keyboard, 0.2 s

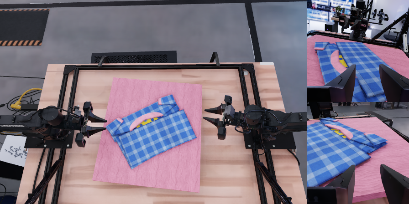R 200 893 336, -92 28 28, 29 0 96, 29. L -221 852 281, 99 10 -5, -3 -17 -99, 29. Camera 1043, -2 91 41, 100 3 0

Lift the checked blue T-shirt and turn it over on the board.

R> a7 r1 w3 i4 q2 l4 x3 L> d1 r1 w2 i2 j3 x3
